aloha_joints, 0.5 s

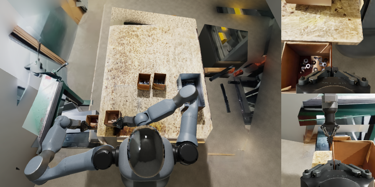R joints -154 -75 94 121 83 -13 24, 225 248 125, 4 80 -60, 100 -5 0, 3. L joints 132 -12 -70 -92 -12 -18 62, 229 456 -29, -1 -43 -90, -100 2 0, 3. Camera 12 10 1281, 38 0 -93, -3 -100 -2
[2.299, -0.209, -1.229, -1.614, -0.216, -0.323, 1.086, 0.03, -2.696, -1.305, 1.641, 2.118, 1.454, -0.235, 0.412, 0.03]

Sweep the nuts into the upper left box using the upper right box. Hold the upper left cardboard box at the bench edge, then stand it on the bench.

[2.299, -0.209, -1.229, -1.614, -0.216, -0.323, 1.086, 0.00, -2.583, -0.931, 1.461, 2.295, 1.257, -0.157, 0.222, 0.00]
